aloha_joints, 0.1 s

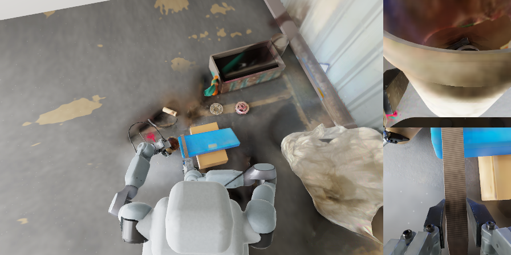R joints -21 69 -65 107 101 -9 78, 327 52 180, 42 10 -90, 25 -97 1, 24. L joints 52 -64 -10 -68 23 16 48, 495 208 55, 35 -36 -86, -87 -46 -16, 94. Camera 21 14 1561, 39 2 -92, 3 -100 -1
[0.907, -1.109, -0.171, -1.194, 0.397, 0.285, 0.832, 0.93, -0.369, 1.209, -1.141, 1.864, 1.767, -0.154, 1.359, 0.24]

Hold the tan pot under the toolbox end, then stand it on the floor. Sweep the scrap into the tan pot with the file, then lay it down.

[0.948, -1.077, -0.216, -1.208, 0.356, 0.240, 0.826, 0.52, -0.338, 0.995, -1.220, 2.017, 1.673, -0.222, 1.201, 0.00]
